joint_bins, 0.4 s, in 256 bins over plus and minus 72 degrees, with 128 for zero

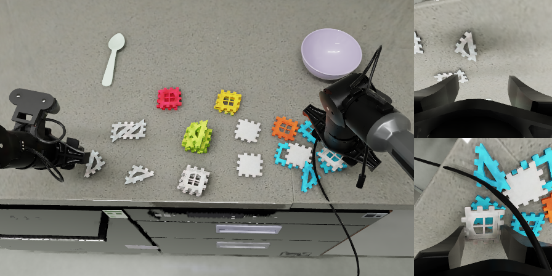R joints 20 98 -68 -14 67 74, 308 -243 52, 12 -19 -97, 74 67 -4, 47. L joints 3 73 -49 -7 47 18, 288 299 90, 43 -13 -89, 20 98 -5, 62. Camera 4 -5 715, 45 4 -89, 2 -100 -3

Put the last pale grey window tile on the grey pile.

144 131 121 133 131 106 6 128 128 128 128 128 128 186
